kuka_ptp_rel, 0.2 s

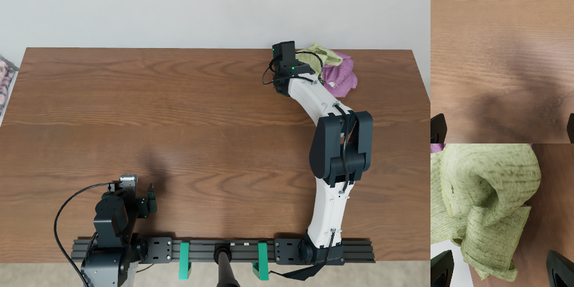R joints 9 132 103 -29 35 116, 560 -257 89, 51 -50 -70, -68 26 -69, 70. L joints 0 1 10 -49 -2 0, 174 261 85, 76 5 -65, 5 -100 -3, 92. Camera 65 34 792, 34 -1 -94, 1 -100 1

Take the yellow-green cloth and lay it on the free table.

R: PTP_REL {A1 -0.18, A2 -0.28, A3 -0.45, A4 0.22, A5 -0.08, A6 -0.11}
R: GRIP(70.2)
